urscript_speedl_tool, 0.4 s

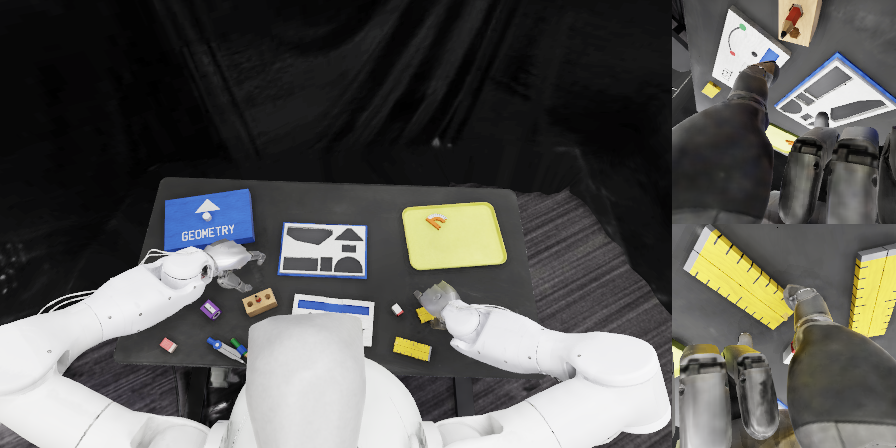R 266 1120 263, 17 98 6, 31 0 -95, 55, tips -51 -65 201, -50 -131 201, -22 -77 99, -3 -78 93, 16 -85 82. L -223 1000 328, 20 98 -6, 28 0 96, 59, tips -55 59 200, -56 129 199, -28 75 100, -8 77 94, 9 86 86. Camera 1154, 0 90 43, 100 0 0

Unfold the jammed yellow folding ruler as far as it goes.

speedl(in_tool([-0.002, 0.002, 0.016, 0.00, 0.00, 0.00]), a=5) # right
rq_move(111) # right
set_thumb([0.000, 0.000, 0.000]) # right
set_index([0.000, 0.000, 0.000]) # right
set_middle([0.000, 0.000, 0.000]) # right
set_ring([0.000, 0.000, 0.000]) # right
set_little([0.000, 0.000, 0.000]) # right
speedl(in_tool([0.000, 0.000, 0.000, 0.00, 0.00, 0.00]), a=5) # left
rq_move(93) # left
set_thumb([0.000, 0.000, 0.000]) # left
set_index([0.000, 0.000, 0.000]) # left
set_middle([0.000, 0.000, 0.000]) # left
set_ring([0.000, 0.000, 0.000]) # left
set_little([0.000, 0.000, 0.000]) # left
